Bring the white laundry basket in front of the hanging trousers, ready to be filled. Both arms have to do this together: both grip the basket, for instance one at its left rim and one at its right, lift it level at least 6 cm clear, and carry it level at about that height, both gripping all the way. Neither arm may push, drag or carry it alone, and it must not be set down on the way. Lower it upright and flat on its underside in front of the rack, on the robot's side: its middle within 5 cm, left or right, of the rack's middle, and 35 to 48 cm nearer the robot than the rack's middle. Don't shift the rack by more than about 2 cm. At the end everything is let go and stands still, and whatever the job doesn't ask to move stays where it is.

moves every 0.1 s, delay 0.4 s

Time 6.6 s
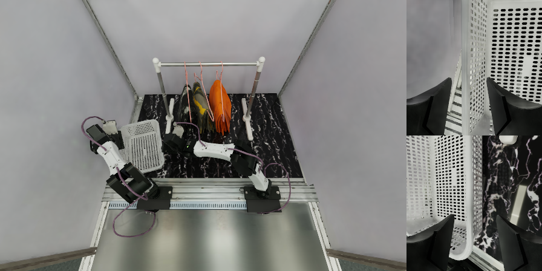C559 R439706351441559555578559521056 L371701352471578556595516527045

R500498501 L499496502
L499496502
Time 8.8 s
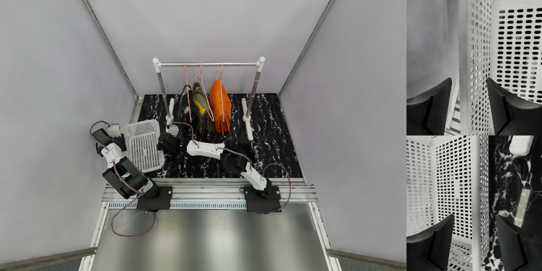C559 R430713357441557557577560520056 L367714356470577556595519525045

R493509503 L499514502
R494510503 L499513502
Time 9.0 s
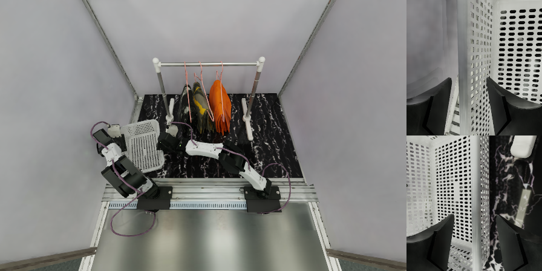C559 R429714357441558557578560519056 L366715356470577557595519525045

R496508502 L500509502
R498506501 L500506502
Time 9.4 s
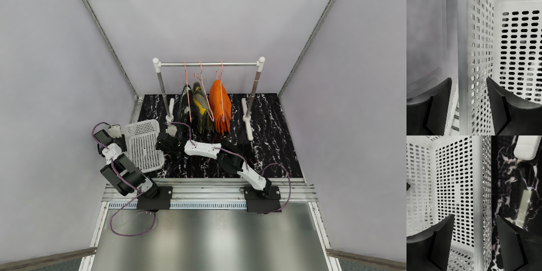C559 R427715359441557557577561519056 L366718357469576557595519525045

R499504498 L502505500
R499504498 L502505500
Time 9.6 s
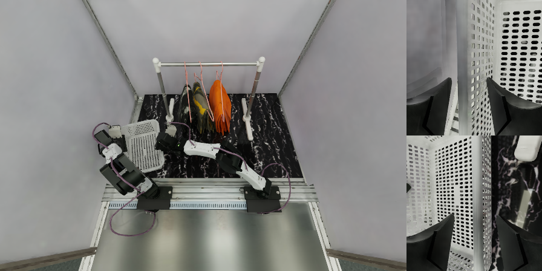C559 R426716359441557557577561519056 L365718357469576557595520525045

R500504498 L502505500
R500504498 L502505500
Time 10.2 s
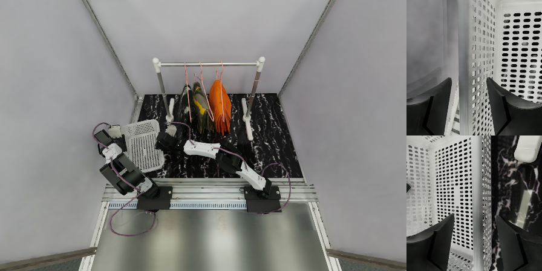C559 R426716359441557557577561519056 L365718357469576557595519525045

R500505498 L502501500
R500504498
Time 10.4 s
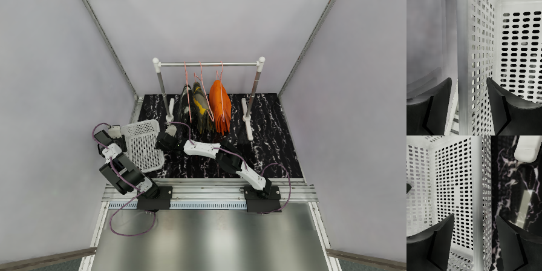C559 R426716359441557557577561519056 L365719357470576557595518525045

R500505498 L501501499
R500504498 L501502499
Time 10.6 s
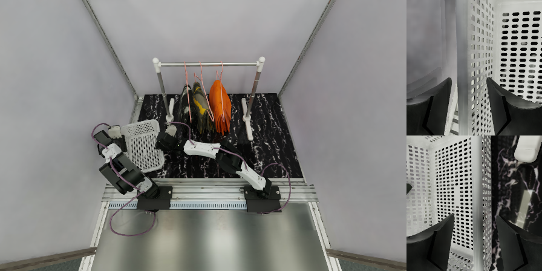C559 R426716359441557557577561519056 L365719357471576558595518525045

R500504498
R500505498
R500505498
R500505498
R500504498
R500505498
R500504498
R500504498
R500504498
R500506498499499499494 L500500500500500500494
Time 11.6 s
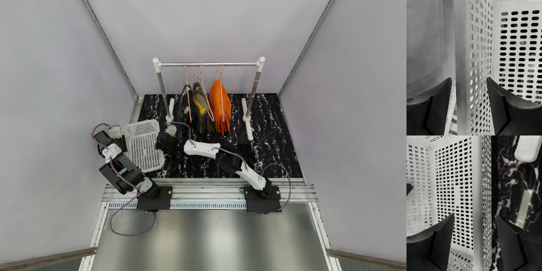C559 R426716359440557557577561519056 L365719357471576558595517525045

R500509497499499499494 L500500500500500500494
R501508498499499500489 L500500500500500500489
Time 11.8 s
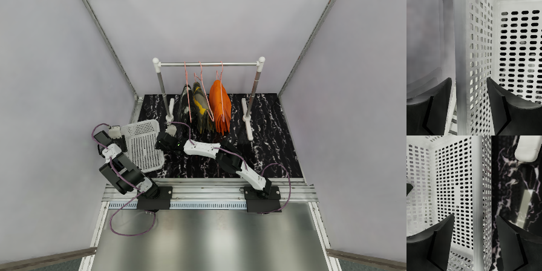C559 R426716359440557557577561519056 L365719357471576558595517525045

R501507498499499500489 L500500500500500500489
R501506498499499500489 L500500500500500500489
R502507498499499499489 L500500500500500500489
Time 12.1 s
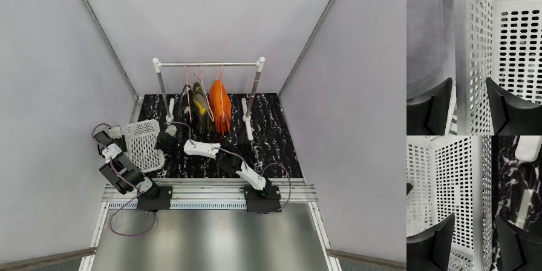C559 R426716359440557556577561519050 L365719357471576558595517525040

R502508498499499499489 L500500500500500500489
R502508498499500499489 L500500499500500500489
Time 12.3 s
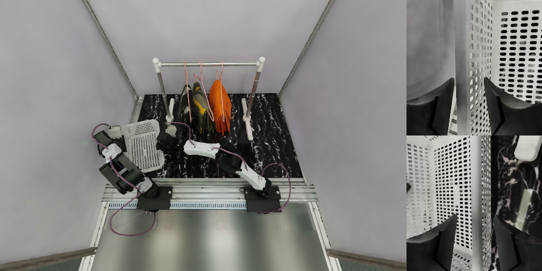C559 R426716359440557556577561520043 L365719357471576558595517525032

R502502498500500500489 L500500499500500501494
R502496498500500501489 L500500499500500501494
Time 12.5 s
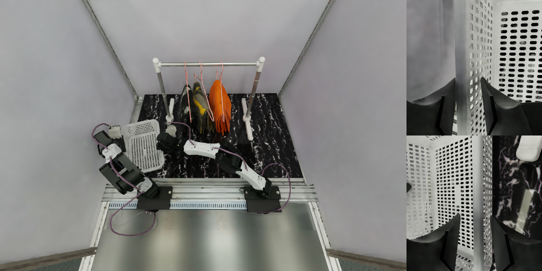C559 R426716359440557556576562520036 L365719357471576558595517525027

R502489498501500503489 L500499499499500501494
R501480498502499505489 L500498499499500501504
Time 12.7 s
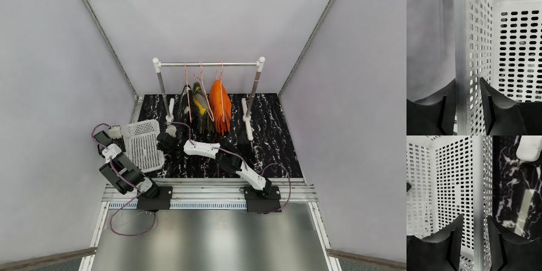C559 R426716359440557556576562520028 L366719357472576558595517525027

R500472497502499506491 L501493499
R500463497503499506493 L501489499
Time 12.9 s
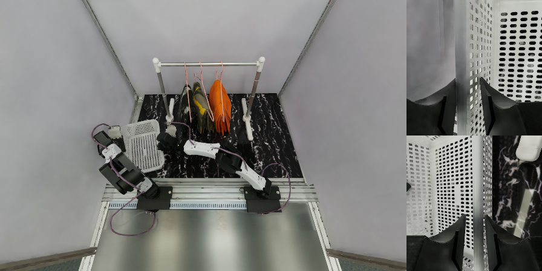C559 R426717359440557556577561519020 L366719357472576558595516525027

R501455496503499506493 L502483499499500500500
R502448496503500507495 L503476499500500499500
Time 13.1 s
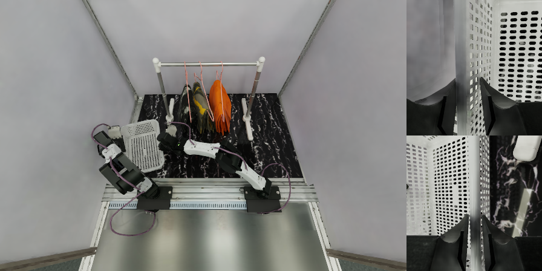C559 R427717360441558556577561519013 L365719357472576559595516525027

R503441496502500507504 L503470498
R503434497502500508500 L504465499500500499500
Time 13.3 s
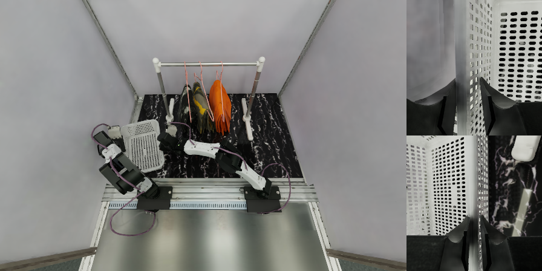C559 R427717360441558556577560520012 L365719357472576559595516525026

R503429498503500508500 L504461500501500499500
R503428499503501508500 L505459501
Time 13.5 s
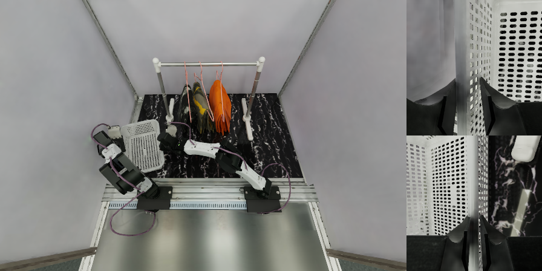C559 R427717359441558556578560520012 L366718357473577558596515525026

R505428499503501508500 L506461501502500498500
R506429498503500508500 L507462500
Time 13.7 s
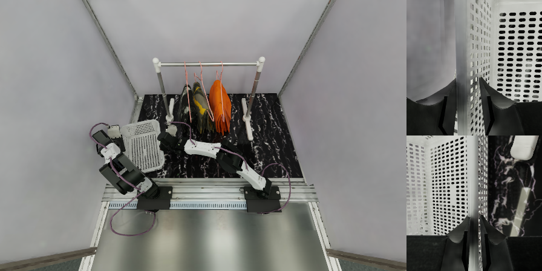C559 R428715359441559555578560519012 L366716357474578558596514525025

R507429499504500508500 L509462501502500497500
R508428498504500508500 L509461500502500497504
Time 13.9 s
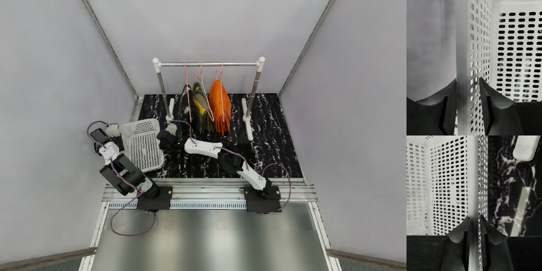C559 R428710359441559555578560519012 L367711357475578558596513525025

R507429499504501508500 L509462501502500497500
R508431499504501508500 L510464500502500498500
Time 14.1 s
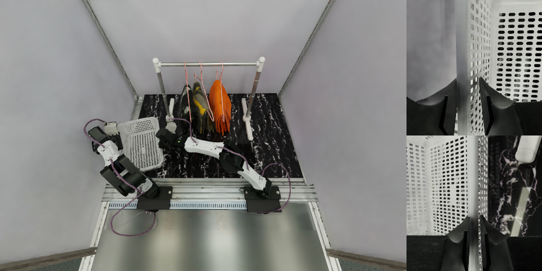C559 R428707359441559555578560519012 L367708357476578558596512525024

R506438498504500508500 L508472499
R505445498504500508500 L507479499
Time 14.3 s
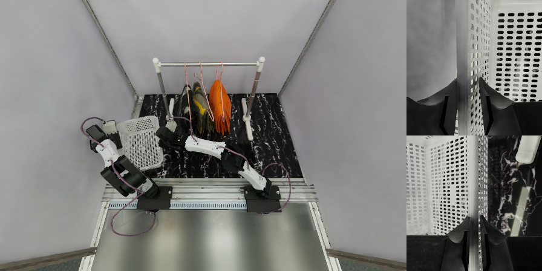C559 R429704359441559556578560519012 L368705357477578558596510525024

R504449498504500509500 L506483500
R503451499504500509500 L505484500
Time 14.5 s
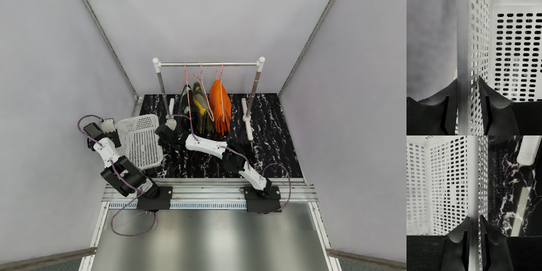C559 R429700359442559556578560519012 L368701358478578558596508525023

R502451499504500509500 L504483501
R502451500504500509500 L504483501
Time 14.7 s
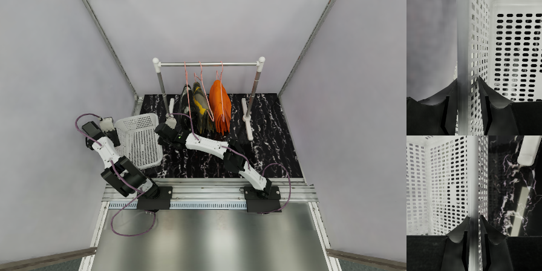C559 R430698359442560555578559518012 L369700357479578558596507525023

R502451500504500509500 L504483501
R502452500504500510500 L504483501502501502500
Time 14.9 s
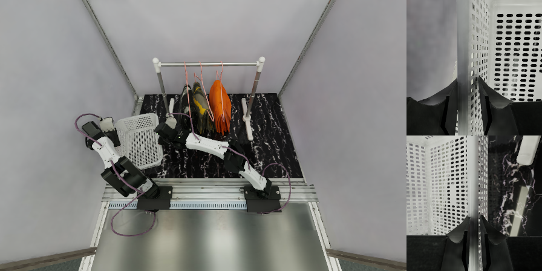C559 R430698359442560555579559518012 L369700357479579558596507525023

R501452500504500510500 L503482501502501502500
R501452500504500510500 L503482502503501502500
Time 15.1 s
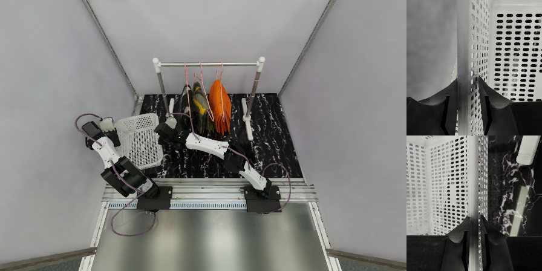C559 R430698359442560555579559518012 L369700357479579558596507525023

R501452500504500510500 L503482502503501502500
R501452500504500510500 L503482502503501502500
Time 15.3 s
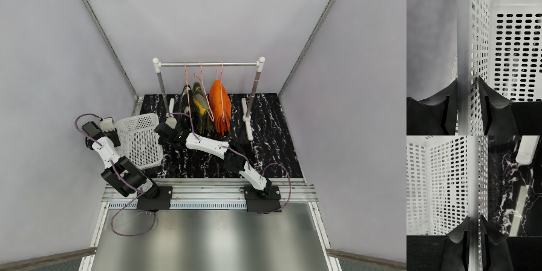C559 R430698359442560555579559518012 L369700357479579558597506525023

R501452500504500510500 L503482502503501502500
R501453500504500510500 L503483501502501502500
R499455500504500510500 L501483501502500503500
R497460500504501510500 L499485501501500503500
R496466500503501510500 L498491500500500503500
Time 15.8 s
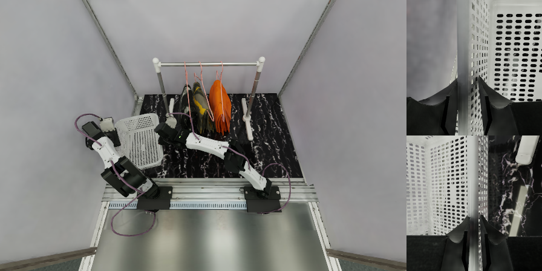C559 R431698359443560555579558519012 L370700357480579558597505525023

R495468500502501510500 L498493500500500503500
R495469500502501510500 L497494500499499503500
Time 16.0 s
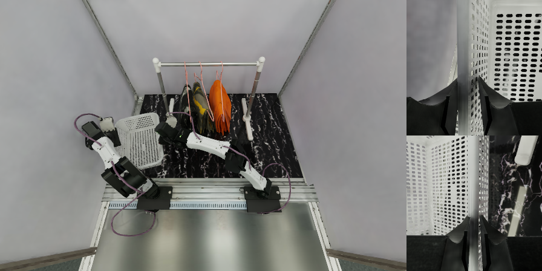C559 R432695359442560555579558520012 L371698357481578560597504524023

R495469500502501510500 L497494500499499503500
R495469500502501510500 L497494500499499503500
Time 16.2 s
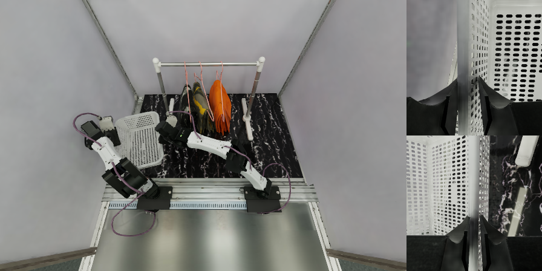C559 R432694359442559556579558520012 L371697358481577560597504524023

R495469500502501510500 L497494500499499503500
R495469500502501510500 L497494500499499503500
R495470501502501509500 L497494500499500503500
R495473501502501509500 L497495499499500503500
R494477501502501508500 L496497498498499504500
R494479501502501508500 L496498497498499504500
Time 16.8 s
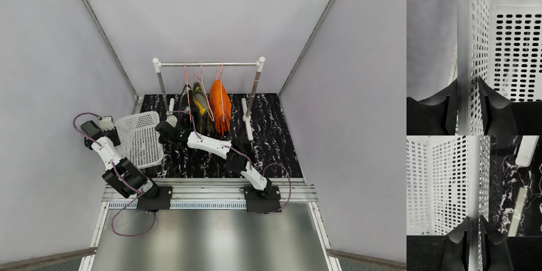C559 R432694359442559556579558520012 L371697358482577561597504524023

R494480501502501508500 L496498497498499504500
R494480501502501508500 L496498497498499504500
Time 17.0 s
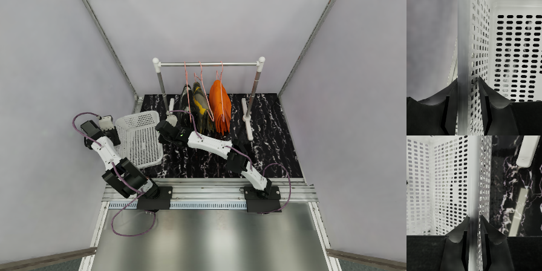C559 R432692359441558556578559520012 L371696359482576562597503524023

R493481502502501508500 L495499497497499504500
R493481502502501508500 L494499497497499504500
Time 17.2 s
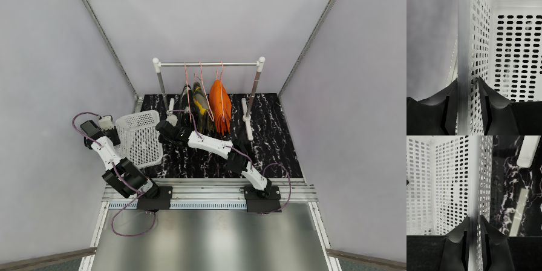C559 R432692358441558556578559521012 L371696359482576562597503524023

R492482502502501508500 L494499497497499504500
R492482502502501508500 L494499497497499504500
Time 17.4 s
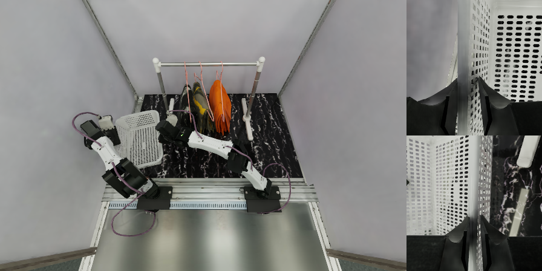C559 R432692358441558556578559521012 L372696359483576562597503524023

R494482499501503508490 L496499498497501504490
R496482496501505508490 L498499499497502504490
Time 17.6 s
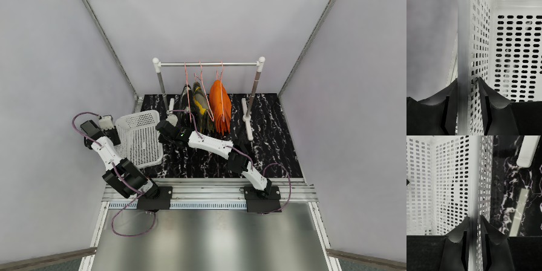C559 R433691358441558556578559521012 L372696359483576562597503524023

R500483491501509508490 L502499501497506504490
R503483488501512508490 L504499504498509505490
R507484484502517507490 L509499506498513504490
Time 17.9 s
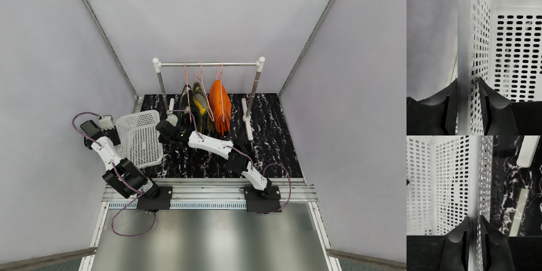C559 R433691358441558556578559521012 L372696359483576562597503524023

R510486481502519507490 L513499508499516504490
R515488477501522506490 L520499510499519503490
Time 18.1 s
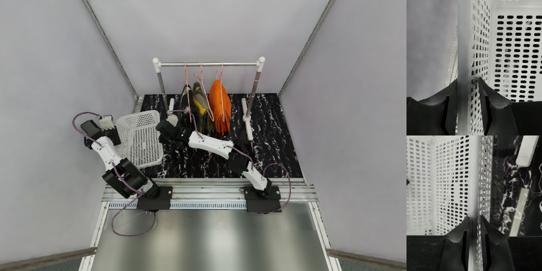C559 R434692357443559557579559518012 L373696359485577562598502521022

R520492475501524506490 L527501511498521501490
R526494474500525504490 L535501510498522499490
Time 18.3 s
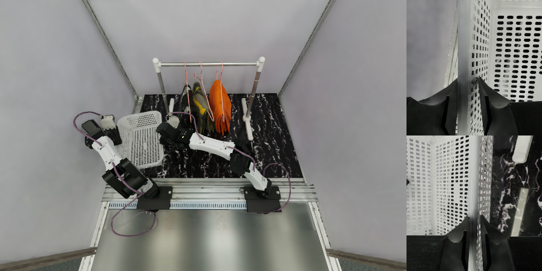C559 R435691355445559560579559515012 L375696360487577563598502517022

R531497473501525503490 L541502510498522497490
R535500474501523501490 L546503506497520495490
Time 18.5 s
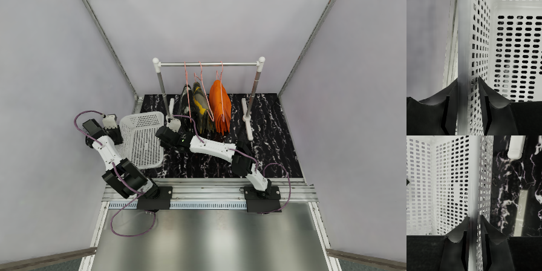C559 R438691352450558564580559509012 L377695361492576564600502510022

R538503475501522499490 L549502503497519493490
R532503481501518499490 L539501501498515494490
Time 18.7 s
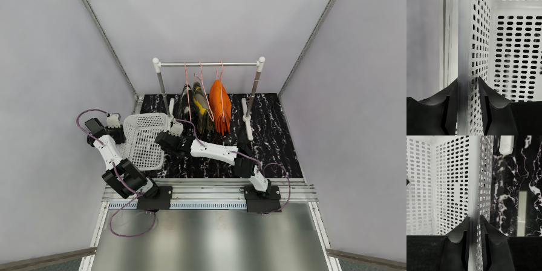C559 R441691347457558569581559501012 L382695363499576565600501500022

R534505483502515497490 L540500498498512494490
R537510483502514495490 L543499496498511494490
